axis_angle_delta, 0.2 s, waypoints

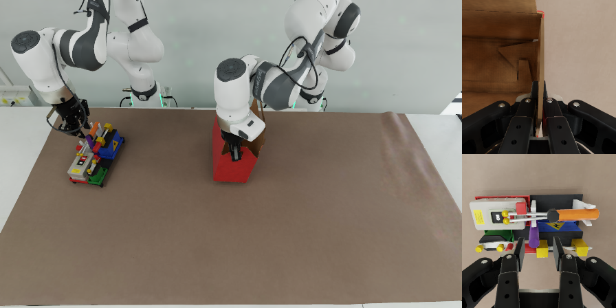R 417 -516 162, -3 2 -100, -98 18 3, 39. L 535 1 171, 1 7 -100, 100 8 1, 4. Camera 1059 -56 891, -60 5 -80, 3 100 4

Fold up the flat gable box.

right position: 0.6 0.3 0.1; rotation: -0.54 -0.80 0.26 1.9; gripper: 3.9
left position: 1.3 -0.5 -0.7; rotation: 0.98 -0.01 0.19 8.1; gripper: 0.0
